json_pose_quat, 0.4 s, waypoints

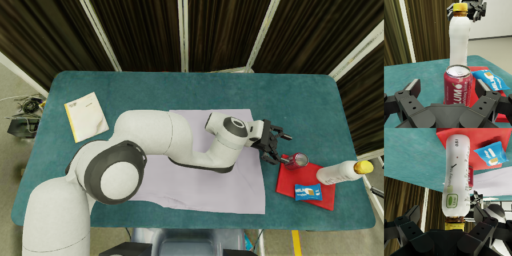R 373 -603 195, 56 70 -45, -79 61 -5, 85. L 475 -358 110, -20 -95 -23, -98 21 -3, 85. Camera 231 -1 868, 38 2 -93, 7 -100 1
{"right": {"position": [0.373, -0.603, 0.195], "rotation": [0.480, -0.388, 0.757, 0.215], "gripper": 0.085}, "left": {"position": [0.475, -0.358, 0.110], "rotation": [0.476, 0.486, -0.616, 0.397], "gripper": 0.085}}

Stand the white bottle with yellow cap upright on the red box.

{"right": {"position": [0.350, -0.614, 0.211], "rotation": [0.462, -0.386, 0.763, 0.237]}, "left": {"position": [0.467, -0.322, 0.144], "rotation": [0.482, 0.488, -0.620, 0.380]}}
